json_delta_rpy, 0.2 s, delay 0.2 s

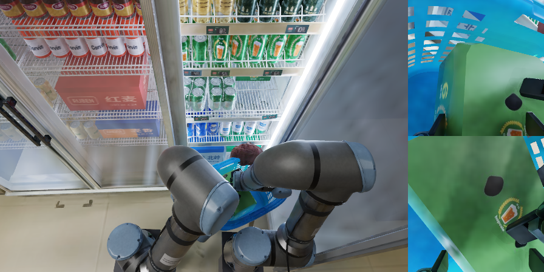R 320 -215 -138, -4 47 -88, 6 88 47, 88. L 274 -165 -137, 53 -15 -84, 48 -76 44, 88. Camera -135 -36 984, 54 0 -84, 3 -100 2

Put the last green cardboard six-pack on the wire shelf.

{"right": {"position": {"x": -0.2, "y": -0.7, "z": 13.1}, "rotation": {"roll": 0.2, "pitch": -0.6, "yaw": -0.1}}, "left": {"position": {"x": -0.5, "y": 0.5, "z": 14.0}, "rotation": {"roll": -0.1, "pitch": -0.7, "yaw": 0.0}}}
